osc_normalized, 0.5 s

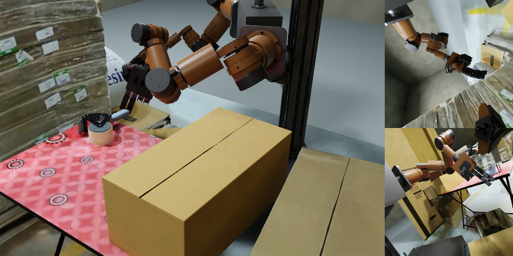R 589 -140 92, -10 99 -2, -34 -2 94, 150, tips -93 -45 167, -185 -207 111, -161 -230 107, -37 -90 42, -19 -109 35. L 620 148 130, 17 -98 -8, -23 4 -97, 151, tips -96 46 167, -185 209 111, -161 232 108, -37 91 42, -18 109 35. Base. Camera 365 2078 946, -1 -87 -49, -100 1 0

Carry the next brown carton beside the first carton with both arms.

[-0.171, -0.039, -0.821, 0.020, 0.015, 0.007, -1.00, 0.000, 0.000, 0.000, 0.000, 0.000, 0.000, 0.000, 0.000, 0.000, 0.000, 0.000, 0.000, 0.000, 0.000, 0.000, -0.163, -0.163, -0.829, 0.125, 0.011, 0.038, -1.00, 0.000, 0.000, 0.000, 0.000, 0.000, 0.000, 0.000, 0.000, 0.000, 0.000, 0.000, 0.000, 0.000, 0.000, 0.000, -0.002, -0.003, -0.016]
